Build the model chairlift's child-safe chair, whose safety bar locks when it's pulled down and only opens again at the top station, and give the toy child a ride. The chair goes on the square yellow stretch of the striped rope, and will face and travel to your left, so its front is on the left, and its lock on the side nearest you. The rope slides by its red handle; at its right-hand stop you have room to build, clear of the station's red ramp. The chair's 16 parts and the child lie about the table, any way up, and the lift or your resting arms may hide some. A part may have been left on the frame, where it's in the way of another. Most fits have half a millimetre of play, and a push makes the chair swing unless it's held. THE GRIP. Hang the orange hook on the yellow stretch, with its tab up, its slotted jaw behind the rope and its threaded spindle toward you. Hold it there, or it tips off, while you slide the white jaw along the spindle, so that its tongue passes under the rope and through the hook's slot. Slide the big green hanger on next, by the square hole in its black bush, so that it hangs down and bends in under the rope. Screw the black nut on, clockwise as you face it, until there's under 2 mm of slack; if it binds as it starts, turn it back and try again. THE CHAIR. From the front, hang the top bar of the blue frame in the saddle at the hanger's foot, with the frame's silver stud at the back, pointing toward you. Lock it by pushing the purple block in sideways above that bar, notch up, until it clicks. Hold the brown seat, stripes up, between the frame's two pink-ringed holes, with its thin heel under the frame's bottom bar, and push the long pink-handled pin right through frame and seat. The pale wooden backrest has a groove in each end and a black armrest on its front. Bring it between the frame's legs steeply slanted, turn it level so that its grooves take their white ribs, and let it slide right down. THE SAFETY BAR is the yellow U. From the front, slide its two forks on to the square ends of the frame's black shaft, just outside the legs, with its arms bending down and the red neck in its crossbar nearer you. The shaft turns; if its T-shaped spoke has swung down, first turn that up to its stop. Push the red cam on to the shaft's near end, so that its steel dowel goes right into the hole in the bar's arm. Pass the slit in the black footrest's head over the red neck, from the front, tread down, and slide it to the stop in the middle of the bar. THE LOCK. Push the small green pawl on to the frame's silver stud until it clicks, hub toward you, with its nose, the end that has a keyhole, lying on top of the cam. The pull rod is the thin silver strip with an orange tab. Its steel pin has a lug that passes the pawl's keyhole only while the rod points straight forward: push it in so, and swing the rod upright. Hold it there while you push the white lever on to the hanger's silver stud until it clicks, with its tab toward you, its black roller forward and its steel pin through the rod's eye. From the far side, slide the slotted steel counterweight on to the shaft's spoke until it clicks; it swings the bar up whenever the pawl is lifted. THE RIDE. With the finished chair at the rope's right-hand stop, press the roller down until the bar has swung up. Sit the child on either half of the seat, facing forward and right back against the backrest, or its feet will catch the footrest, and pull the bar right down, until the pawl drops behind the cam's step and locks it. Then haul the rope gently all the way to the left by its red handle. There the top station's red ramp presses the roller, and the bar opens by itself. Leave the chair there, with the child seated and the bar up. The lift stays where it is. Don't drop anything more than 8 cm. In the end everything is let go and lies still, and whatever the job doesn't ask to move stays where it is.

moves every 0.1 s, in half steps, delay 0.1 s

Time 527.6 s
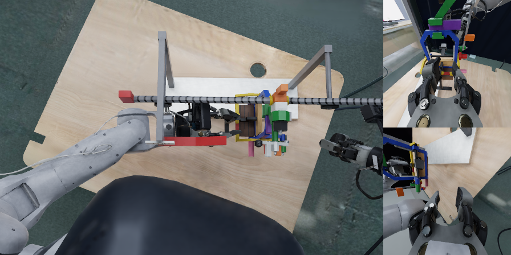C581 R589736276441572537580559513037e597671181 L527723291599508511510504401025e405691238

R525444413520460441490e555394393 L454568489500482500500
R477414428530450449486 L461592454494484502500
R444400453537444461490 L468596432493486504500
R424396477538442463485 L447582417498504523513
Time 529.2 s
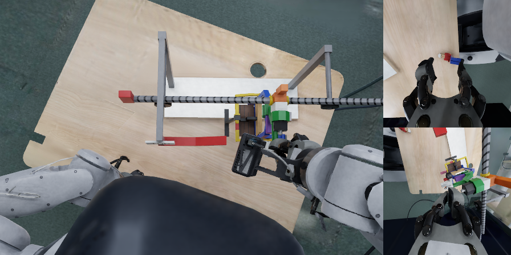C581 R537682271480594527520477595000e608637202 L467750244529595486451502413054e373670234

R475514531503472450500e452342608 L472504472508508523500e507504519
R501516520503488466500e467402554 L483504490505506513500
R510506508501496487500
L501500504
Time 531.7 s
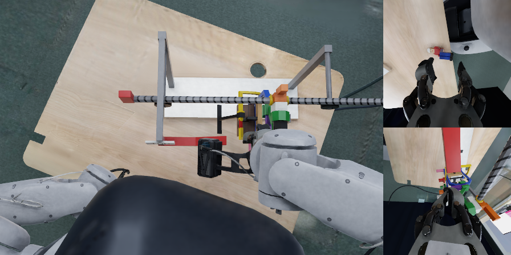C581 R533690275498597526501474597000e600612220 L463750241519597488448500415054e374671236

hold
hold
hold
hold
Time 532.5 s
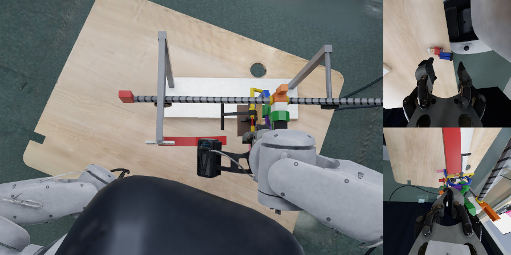C581 R532691275498597526501474597000e600612220 L463750241519597488448500415054e374671236

hold
hold
hold
L504518499
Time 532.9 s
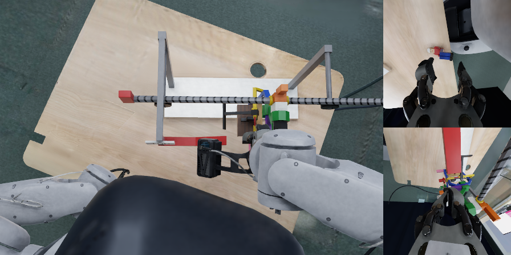C581 R532691275498597526501474597000e600612220 L463750241519597488448500415054e375672236

L506536498502502501500
L507542496
L509540494
L507536494e510508514
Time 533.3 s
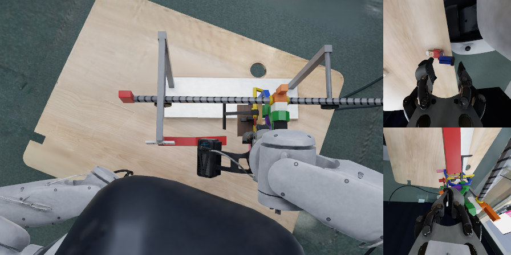C581 R532691275498597526501474597000e600612220 L465758240519598489447501415054e377674235

L505532497e508506516
L500516500502500499460
L500506500502500499460
L499500498500500500460
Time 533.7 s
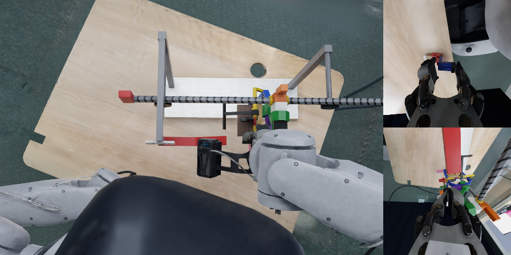C581 R532691275498597526501474597000e600612220 L465762240519598490447501415043e378675237

L499500498500500500460
L499500498500500500460
L501490498
L501480498
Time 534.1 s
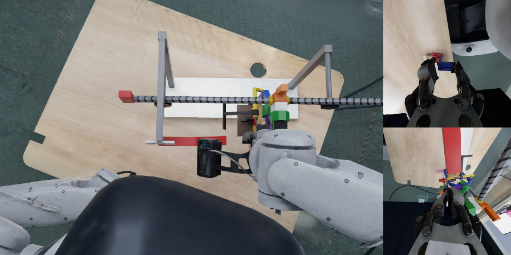C581 R532691275498597526501474597000e600612220 L465761240518598490447501415043e378675237

L501462498
L500448500
L500464500
L502486499e497494511
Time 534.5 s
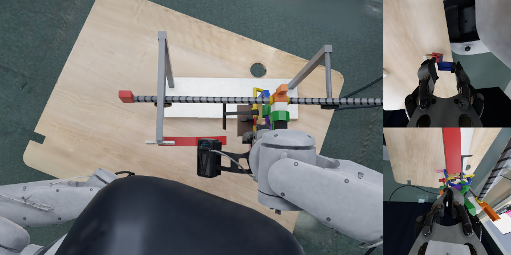C581 R532691275498597526501474597000e600612220 L465754240519598490447501415043e377674237

Le499496511
hold
hold
hold
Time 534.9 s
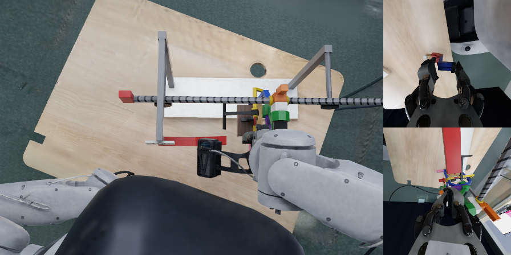C581 R532691275498597526501474597000e600612220 L465754240518598490447501415043e376673239

R504478499 L519492509497496490490
R508456498 L537486521495494483490
R507438496503502503500 L544480534496490478490
R506436490503502510500 L547480537496490476490
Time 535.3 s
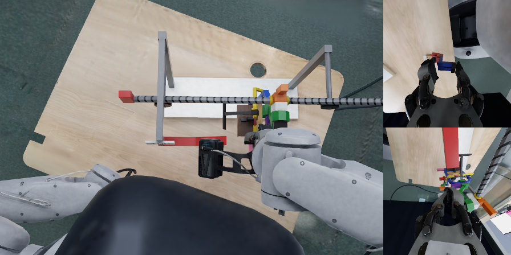C581 R533684273497597525502475597000e602611215 L472751242530595488451504413043e376673239

R501456479507506533500e542508415 L547482537495490474490
R499478471508512556500e560550375 L546482540496488476490
R504498462508518568500 L545482538494488477490
R504506460508520577500 L547480537493488475490
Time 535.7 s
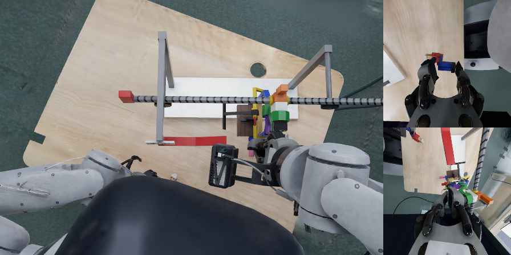C581 R531678269467589531515473595000e609617196 L482746248547587486458508409043e376672241

R503516458506524579500 L549480537495488474490
R507528457506526579500 L549480537496490476490
R510556460507536573500 L549480537496490476490
R515580463506546569500 L549480537496488476490
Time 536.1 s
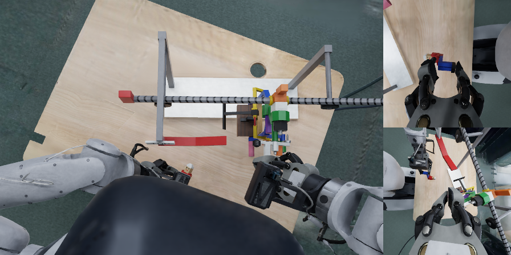C581 R531682263432556547544480588000e611631168 L492742255563576486467511406043e378674241

R513612472504552553500 L548480535493488475490
R518638481499558537500 L549480537493490475490
R510646485496554524500 L552480542495488472490
R505646486493550514500 L559476542494486470490
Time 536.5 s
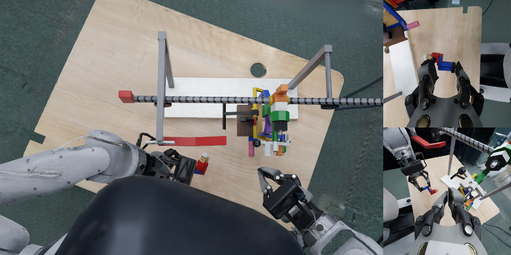C581 R536705262445532577580493560000e609637164 L503737261578562488476512404043e382678241

R497624490492540508500 L574472553496486460490
R489608488494532508500e494582578 L589464563497484451490
R491578496498524507500e485574545 L594470575508486442490
R492562494495518505500 L595472577518490435490
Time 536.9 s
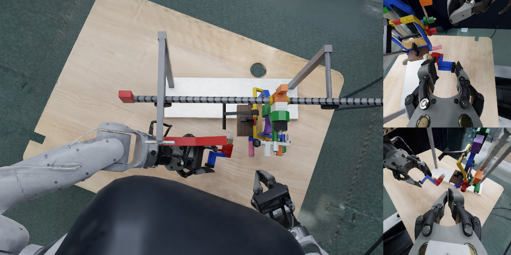C581 R538725261466532588593499537000e610647179 L520728273595530497491518402043e392684242

R495532497499510502500 L564496562537500445490
R496512499 L539510548554506453490
L506530530564510469490
L486538516571512479490
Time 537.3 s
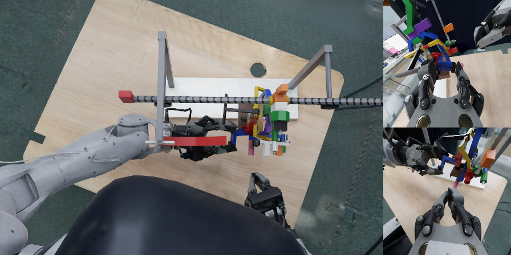C581 R537729261469532590594500533000e608653182 L529727283600494497501553415043e407690248

L467546509573512487490
L462548504572512491490
L459548502571510494490
L462544504569510494490
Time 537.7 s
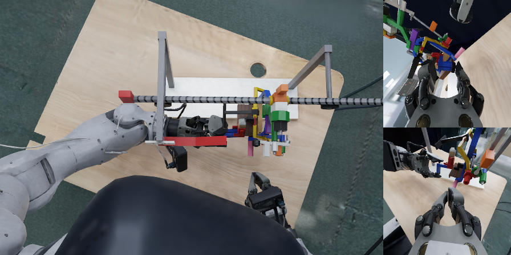C581 R537729261469532590595500533000e608653182 L521735284598489485503589455043e415689255

L472538505559510495490
L482534509550508495490
L505522513530504496490
L525514516513502501490
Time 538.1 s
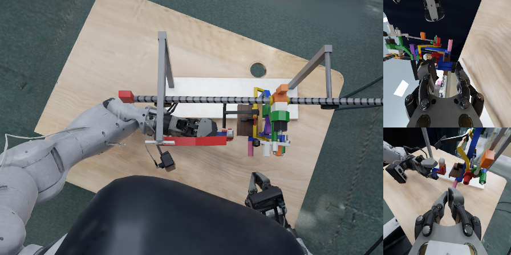C581 R537729261469532590595500532000e608653182 L517742285597493476505599489043e420688259

L523504510
L509502504
hold
hold
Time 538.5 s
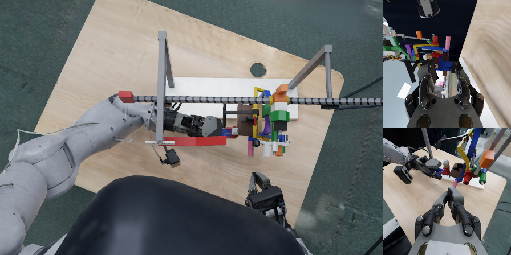C581 R537729261469532590595500532000e608653182 L520742286597493476505599491043e425688261

hold
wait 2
L501494502499500504490
L501490504498500509490
L497486505499500511490
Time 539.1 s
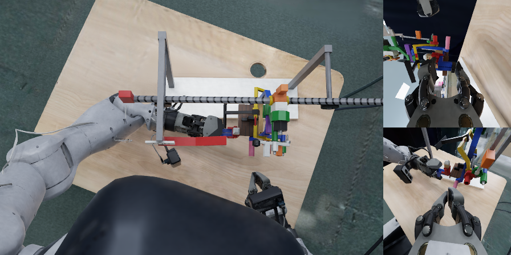C581 R537729261469532590595500532000e608653182 L521741287597496476501600490043e422688261

L497488503497502513490
L507494504500502508490
L519498508
L528500511
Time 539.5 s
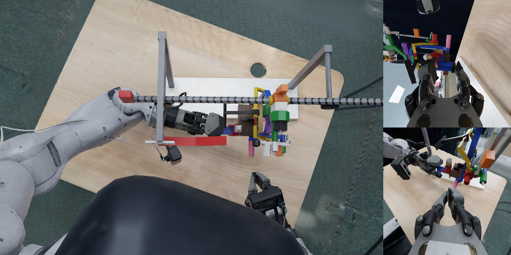C581 R537729261469532590595500532000e608653182 L522740288597502475495599490043e419687262

L528500513
L529502507
L527502501
L518502499
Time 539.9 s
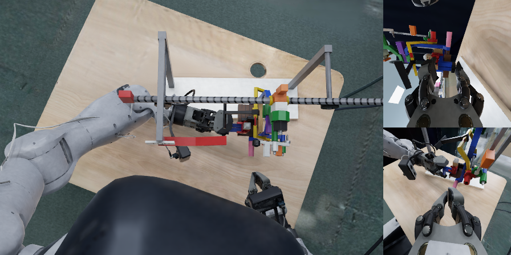C581 R537729261469532590595500532000e608653182 L528740289597502475495599490043e424686263

L515502502
L513502503
L515500500
L515500500
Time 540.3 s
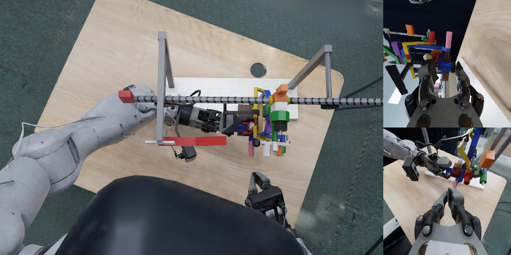C581 R537729261469532590595500532000e608653182 L531741289597502475495599490043e428686264

L510500499
L506502500
L504506501
L506506500
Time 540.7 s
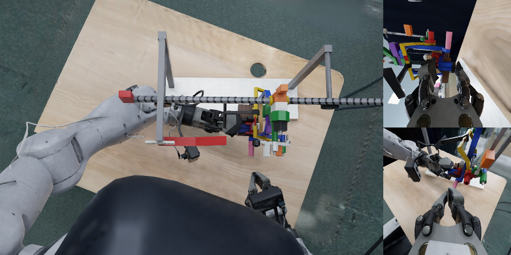C581 R537729261469532590595500532000e608653182 L532741289597502475495599490043e430686264

L506504500
hold
hold
hold
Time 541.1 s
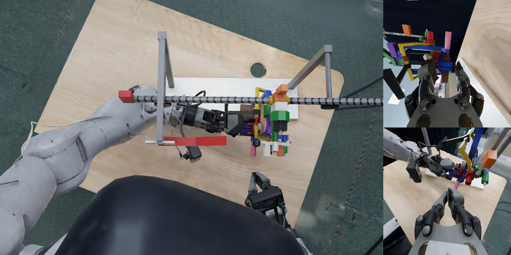C581 R537729261469532590595500532000e608653182 L533742289597502475496599490043e432686264

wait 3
L502502499499500498490
L504502499499498496490
L506502500499498496490
L504502501500500494490
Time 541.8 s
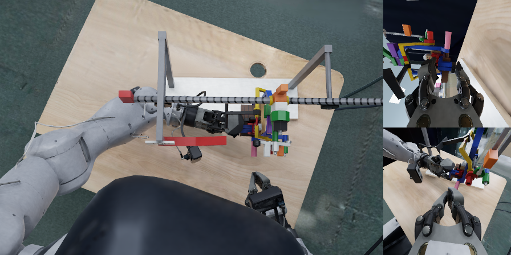C581 R537729261469532590595500532000e608653182 L534742289597500476498599490043e435686264

L504502501
L507502502499498496490
L505500503
L502502501
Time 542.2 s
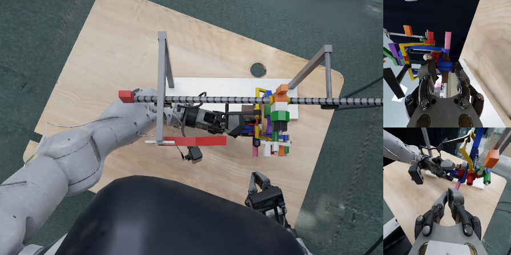C581 R537729261469532590595500532000e608653182 L535742289597496475501599490043e440685264

hold
hold
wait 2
L494500502
L490500501501500504490
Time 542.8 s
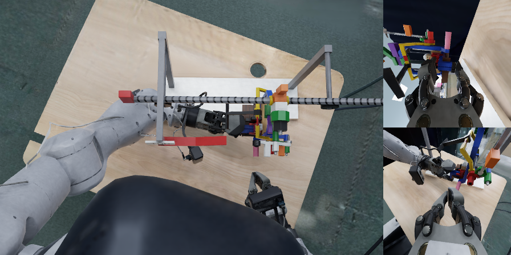C581 R537729261469532590595500532000e608653182 L535742289597496476501599490043e440685264

L492500500e468508498
L488500495
L489500497499500502490
L490500501
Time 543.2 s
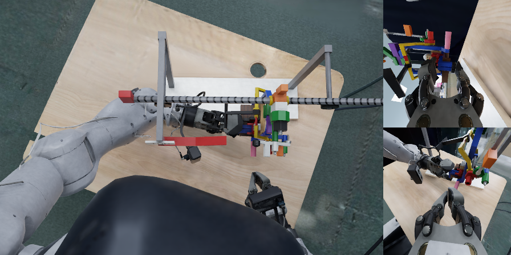C581 R537729261469532590595500532000e608653182 L533742289597499476499599490043e435686264

L495500497500500500516
L499502496500500500516
L499502496500500500514
hold
